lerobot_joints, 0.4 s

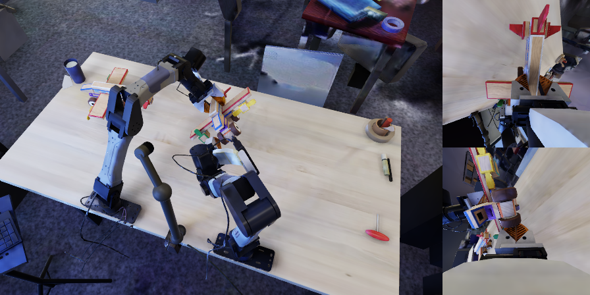R joints 50 83 27 28 36 74, 326 -32 106, 91 15 -38, -22 -61 -76, 0. L joints -16 127 119 -62 32 -58, 459 6 148, 13 -60 -79, 54 -63 56, 31. Camera -246 -248 1037, 51 17 -85, 32 -95 0
{"right_j1.pos": 49.6, "right_j2.pos": 83.3, "right_j3.pos": 27.4, "right_j4.pos": 28.3, "right_j5.pos": 36.4, "right_j6.pos": 73.7, "right_grip.pos": 0, "left_j1.pos": -16.1, "left_j2.pos": 127.0, "left_j3.pos": 119.5, "left_j4.pos": -62.1, "left_j5.pos": 32.4, "left_j6.pos": -58.1, "left_grip.pos": 33}

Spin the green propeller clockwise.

{"right_j1.pos": 55.5, "right_j2.pos": 88.8, "right_j3.pos": 26.4, "right_j4.pos": 32.2, "right_j5.pos": 41.8, "right_j6.pos": 78.2, "right_grip.pos": 0, "left_j1.pos": -16.1, "left_j2.pos": 127.0, "left_j3.pos": 119.5, "left_j4.pos": -62.1, "left_j5.pos": 32.4, "left_j6.pos": -58.1, "left_grip.pos": 0}
